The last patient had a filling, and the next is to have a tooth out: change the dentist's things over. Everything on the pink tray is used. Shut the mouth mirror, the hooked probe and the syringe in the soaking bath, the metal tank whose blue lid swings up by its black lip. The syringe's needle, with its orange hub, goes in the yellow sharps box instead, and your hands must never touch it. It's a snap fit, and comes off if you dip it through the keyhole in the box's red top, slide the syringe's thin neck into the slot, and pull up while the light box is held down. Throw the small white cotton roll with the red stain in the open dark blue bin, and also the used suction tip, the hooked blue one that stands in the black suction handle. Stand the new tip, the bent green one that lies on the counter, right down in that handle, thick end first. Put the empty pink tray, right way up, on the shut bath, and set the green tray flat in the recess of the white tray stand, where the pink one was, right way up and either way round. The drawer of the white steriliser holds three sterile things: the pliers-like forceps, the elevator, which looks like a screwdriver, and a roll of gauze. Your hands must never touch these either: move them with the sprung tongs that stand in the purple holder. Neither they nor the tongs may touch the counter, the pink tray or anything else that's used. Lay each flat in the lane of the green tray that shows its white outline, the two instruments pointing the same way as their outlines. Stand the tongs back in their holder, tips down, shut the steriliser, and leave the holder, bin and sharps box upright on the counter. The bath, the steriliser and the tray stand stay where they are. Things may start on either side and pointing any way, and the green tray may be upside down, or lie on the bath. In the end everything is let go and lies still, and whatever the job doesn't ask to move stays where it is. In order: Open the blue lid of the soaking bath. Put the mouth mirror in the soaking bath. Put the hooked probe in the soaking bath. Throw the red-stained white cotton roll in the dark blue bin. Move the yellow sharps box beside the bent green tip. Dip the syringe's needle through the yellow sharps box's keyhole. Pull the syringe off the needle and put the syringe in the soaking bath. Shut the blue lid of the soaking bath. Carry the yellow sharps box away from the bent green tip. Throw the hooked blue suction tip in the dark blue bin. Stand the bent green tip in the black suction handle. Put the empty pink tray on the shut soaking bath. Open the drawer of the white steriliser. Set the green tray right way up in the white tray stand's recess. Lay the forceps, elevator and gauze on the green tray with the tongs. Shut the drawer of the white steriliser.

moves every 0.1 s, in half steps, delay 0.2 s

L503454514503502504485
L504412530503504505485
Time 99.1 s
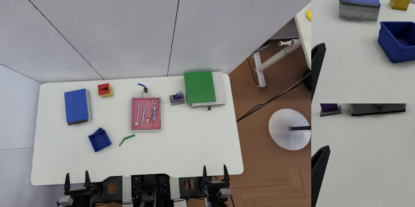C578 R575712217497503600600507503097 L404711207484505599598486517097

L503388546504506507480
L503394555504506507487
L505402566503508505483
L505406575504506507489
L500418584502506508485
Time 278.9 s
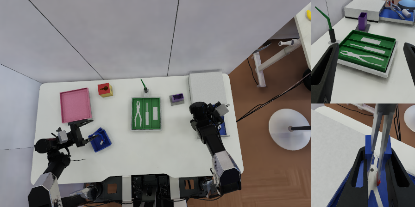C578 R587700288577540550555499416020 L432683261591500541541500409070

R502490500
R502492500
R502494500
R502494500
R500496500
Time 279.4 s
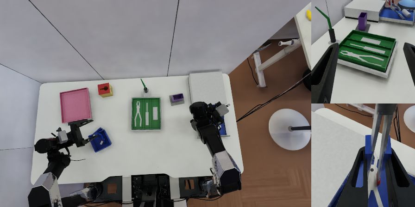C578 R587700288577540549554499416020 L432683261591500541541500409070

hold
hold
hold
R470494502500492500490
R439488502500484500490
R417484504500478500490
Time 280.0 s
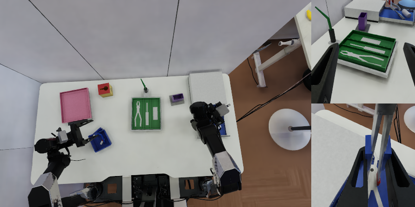C578 R585699288577539551556500417020 L432683261591500541541500409070

R411486505500476500490
R411488505500476500490
R411490505498476498490
R411494505498476498490
R409496506498476500490
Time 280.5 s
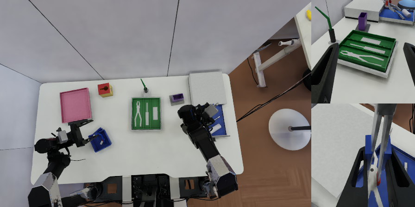C578 R567694289567539564569501427020 L432683261591500541541500409070

R409500504498476498490
R407502504498476498490
R407506504498476498490
R409506504498476498490
R409508504496476499490
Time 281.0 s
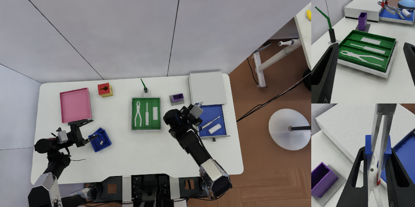C578 R550692290556538573579501439020 L432683261591500541541500409070

R407508504498476500490
R407510504498476500490
R407514504498476500490
R407514504498478500490
R407516502498478498490
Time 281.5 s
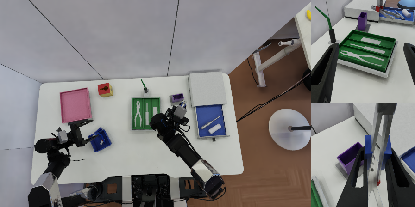C578 R531691291543539582589501454020 L432683261591500541541500409070

R407520502498476498490
R409524502498476498490
R409522502498478498490
R409522502498478498490
R409526502498476498490
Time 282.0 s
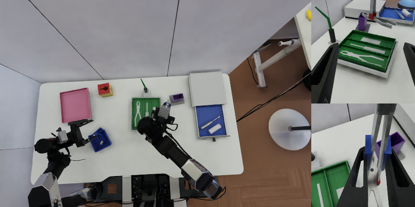C578 R513692292528538588595501469020 L432683261591500541541500409070

R411530501498476498490
R411530501498478498490
R410530499498478498490
R410532499498478498490
R410536499498478498490
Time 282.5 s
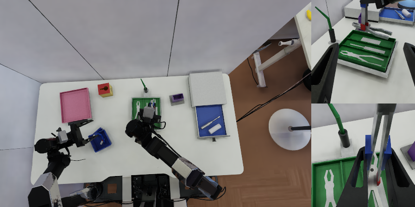C578 R494694292512538591599501486020 L432683261591500541541500409070

R411536501498478498490
R411538501498478498490
R443550499498486498490
R471564498498494498490
R491562498
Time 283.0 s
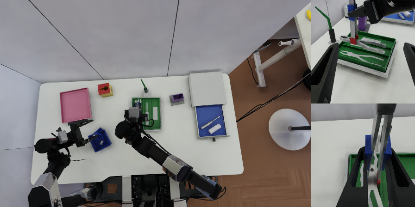C578 R476698293498538593600502502020 L432683261591500541541500409070

R495546497
R495522497500498498514
R497508496
R495504497
R495504497500498500491
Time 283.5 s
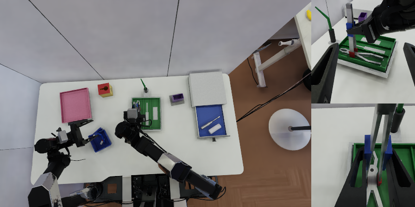C578 R476707293498539592600500502032 L432683261591500541541500409070

R495506497500498500491
R495506497498498500493
R497506496
R497506496
R498506498
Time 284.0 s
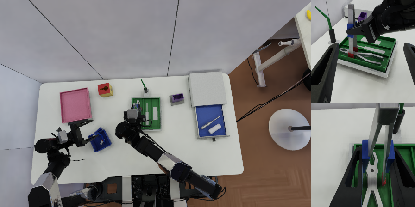C578 R475707293498538592600500502027 L432683261591500541541500409070

R498492498500500498507
R498482498
R498462500
R498448502
R499464504
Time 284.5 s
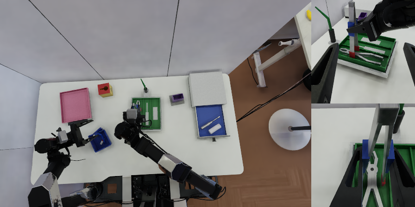C578 R475702292498540592600499503027 L432683261591500541541500409070

R499486504
R501506504
R501508504
R503504504
hold
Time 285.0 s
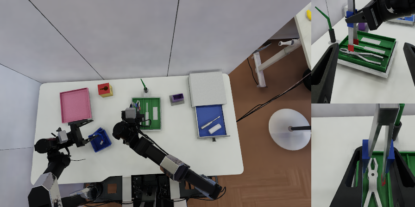C578 R475699292497539592600500503027 L432683261591500541541500409070

hold
hold
hold
R529494494500508502500
R561492488500516502500
R582484482500520500500
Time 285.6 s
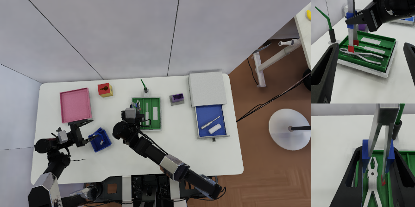C578 R476701292499539592600500501027 L432683261591500541541500409070

R561466488503514504500
R559464488503514505500
R570474484503518504500
R582482482500520500500
R556482487500512500500
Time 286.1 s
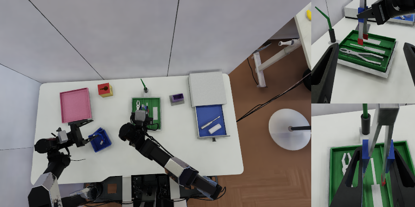C578 R490700289512540591599500487027 L432683261591500541541500409070

R559480488502512502500
R570484484502516502500
R584486481500520500500
R557482489500514502500
R557484489502514502500
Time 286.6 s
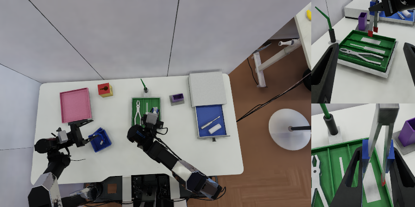C578 R505699285523540589597500475027 L432683261591500541541500409070

R568490484502518502500
R584492479500520500500
R558486486500512500500
R559486488500514500500
R568490484502518500500
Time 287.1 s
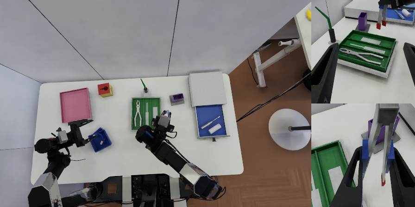C578 R519699282534540585593500463027 L432683261591500541541500409070

R584494481500520500500
R558492486500514500500
R560490486500514500500
R568494484502516500500
R584496479500520500500
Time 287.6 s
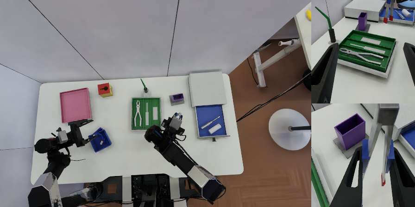C578 R532698279544541580588501452027 L432683261591500541541500409070

R558494486500514502500
R558492486502516500500
R570496482502518500500
R584500479500520500500
R558496486500514500500
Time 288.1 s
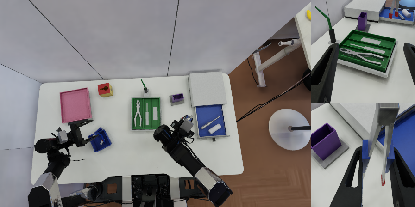C578 R549699275555540573580500440027 L432683261591500541541500409070

R558496486500516502500
R568500482500518502500
R586502479500522500500
R558498484502514502500
R556498485502514502500
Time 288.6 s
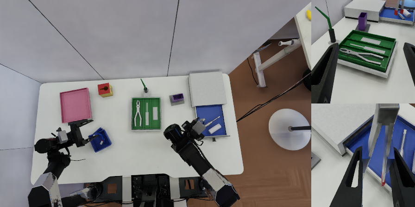C578 R562700272564541565572499431027 L432683261591500541541500409070

R566502483500518502500
R578504480500520500500
R558502484500514500500
R550500486500512502500
R544500487502512502500
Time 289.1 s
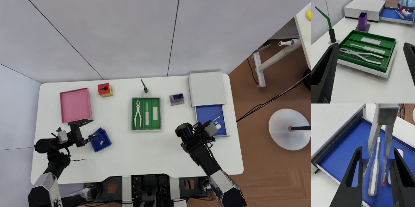C578 R575701268571541558563500423027 L432683261591500541541500409070

R542500488502512500500
R536500489500510500500
R529500492500508502500
R525498493502506502500
R521498494502506500500
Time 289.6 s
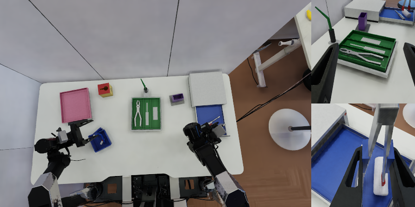C578 R583702266575541552557500418027 L432683261591500541541500409070

R519498492
R519500492500504500500
R519500492500506500500
R513498495
R507498496
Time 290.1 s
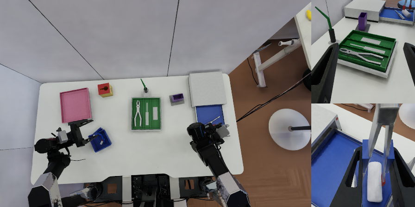C578 R587702265576541550555500416027 L432683261591500541541500409070

R504500497
hold
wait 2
R502514500
R502530500
R502540500
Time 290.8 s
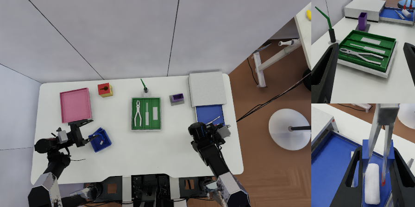C578 R588703265577541549554501416027 L432683261591500541541500409070

R502540500496498501500
R500538500
R500536500
R500526500500500498490
R498514500
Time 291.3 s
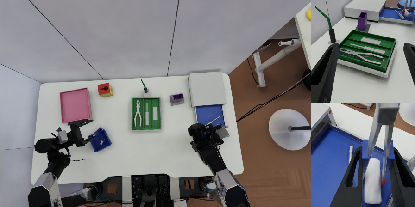C578 R588711265576541550554501416026 L432683261591500541541500409070

R498506502498500500475
R498504502498500500478
R500504500498500498479
R498504500498500498479
R498504500498500500479
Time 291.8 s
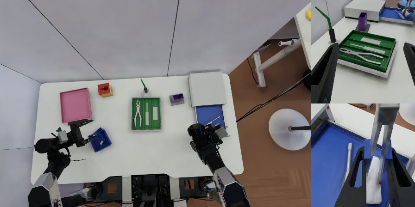C578 R588712265576541550554501416022 L432683261591500541541500409070

R500492500
R500478500
R500458500
R498442502
R500432502
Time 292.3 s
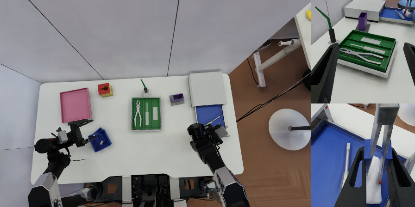C578 R588710265577542548554498416022 L432683261591500541541500409070

R500428500506500501490
R502450500506500501490
R500474500507500503490
R502490498
R502492498
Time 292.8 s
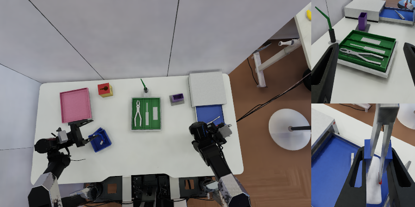C578 R588699265577542549554499416022 L432683261591500541541500409070

R502490498
R502492498
R502494498
R502496498
hold
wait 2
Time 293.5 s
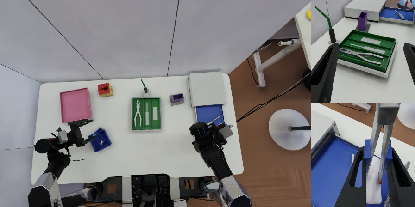C578 R588698265576541549554500416022 L432683261591500541541500409070

hold
R471502510500490498490
R440502518500480498490
R419504524498472498490
R413504525498470500490
R411506526498472500490
R413506523500472500490
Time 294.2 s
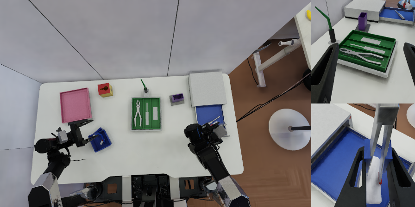C578 R577698268569541559565501424022 L432683261591500541541500409070

R411508524500470498490
R411510524498470498490
R413510521498472498490
R413508521500472500490
R413508521500472500490
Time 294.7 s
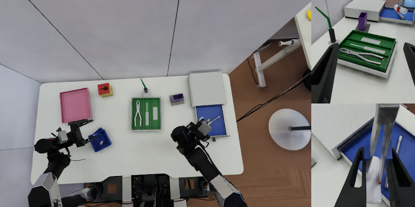C578 R559698273555541573579501439022 L432683261591500541541500409070

R414508521498472500490
R413508521498472500490
R413508521500474498490
R414510519500474498490
R414512519498472498490
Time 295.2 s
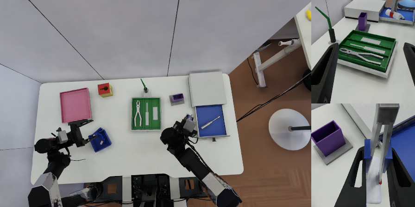C578 R541698278538541583591501458022 L432683261591500541541500409070

R414512519498472500490
R414510519500474500490
R414510519500474500490
R414512519500474498490
R416512519500474498490
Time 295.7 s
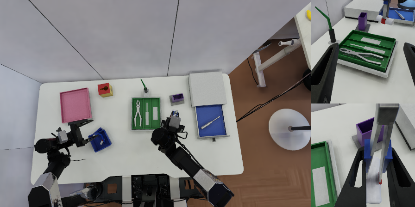C578 R522698283519541589598501478022 L432683261591500541541500409070

R414512519500474498490
R414512519500474498490
R416512519498474500490
R447532511498484500490
R476550505
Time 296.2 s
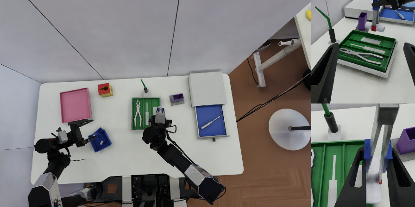C578 R504698287500541591600501500022 L432683261591500541541500409070

R492556500
R493552497
R493530497497498496514
R495516497
R496508499
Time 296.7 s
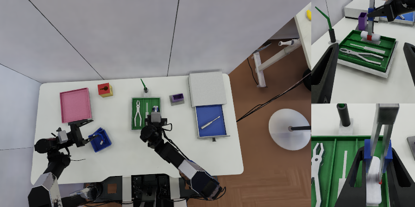C578 R502707288498541591600501502023 L432683261591500541541500409070

R496506499500500498491
R496506499500500498490
R494506499500498498494
R496506499
R498506498
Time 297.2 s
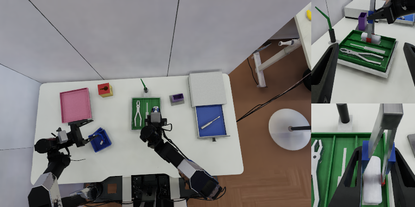C578 R501707288498541591600500502029 L432683261591500541541500409070

R498504498
R498486498500500500506
R498472498
R500454500
R500438500
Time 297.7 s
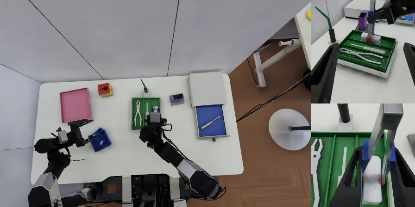C578 R501706288498542591600499503028 L432683261591500541541500409070

R502452502
R502468500505500505500
R504486499
R504490499
R504490499
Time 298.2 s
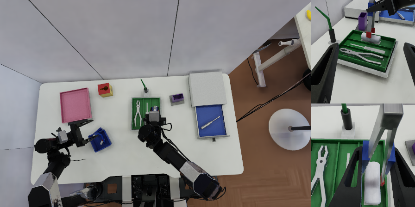C578 R500700288498541591600499503028 L432683261591500541541500409070

R504488499
R502490500
R502494500
hold
hold
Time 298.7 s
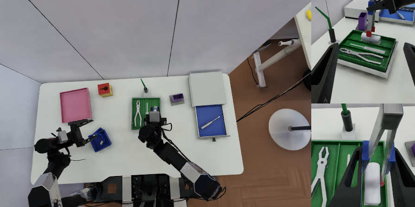C578 R501699288497541591600500503028 L432683261591500541541500409070

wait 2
R532498496498512500500
R561496490498524500500
R569492488500526498500
R573488486500524498500
R577488485500526498500
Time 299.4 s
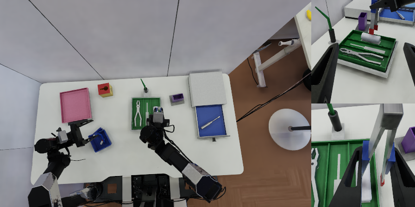C578 R508699287508541591600500491028 L432683261591500541541500409070

R571488486500524498500
R571490488500526500500
R577492485500528500500
R571496488500524498500
R571496488500524498500
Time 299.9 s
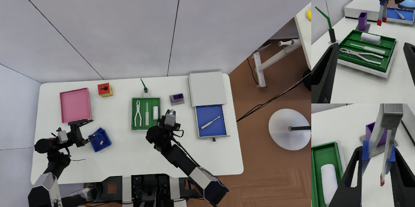C578 R525697283527542587595500470028 L432683261591500541541500409070

R577498485500528498500
R571498486500526498500
R571500488500524498500
R577500487498526498500
R573502486498526498500
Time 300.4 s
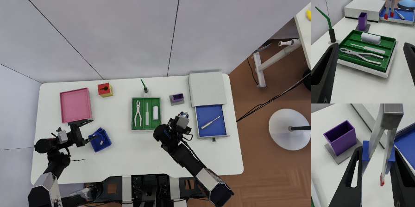C578 R540697280544541580588499452028 L432683261591500541541500409070

R575502485500526498500
R578506484500528498500
R573506486500526498500
R573506486497526496500
R573508486497526496500
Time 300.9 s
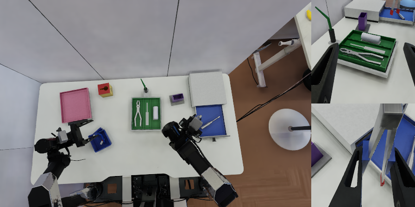C578 R557698276560542568575499434028 L432683261591500541541500409070

R571508486497526496500
R547506491500518498500
R538506495500514498500
R535508493498512498500
R537508493498512498500
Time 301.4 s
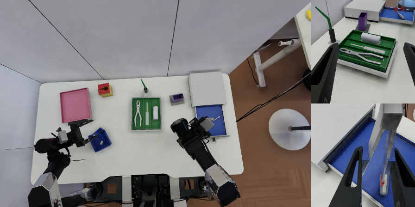C578 R569700274570542558564498423028 L432683261591500541541500409070

R531506494498512498500
R526504495500510498500
R522506496500508498500
R520506496500508498500
R520506496498508498500
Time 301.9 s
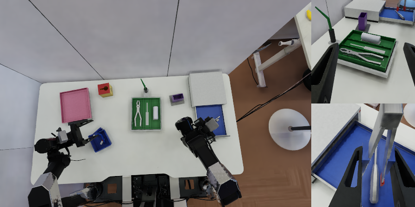C578 R575701272575542552558497418028 L432683261591500541541500409070

R520504496498508498500
R516504497
R508504498
R504504499
hold
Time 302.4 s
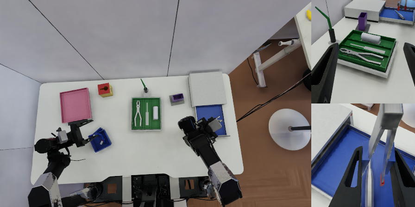C578 R579701271577542548554497416028 L432683261591500541541500409070

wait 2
R502516502
R500530502500500502500
R500540500
R500540500
R500538500
R500538500
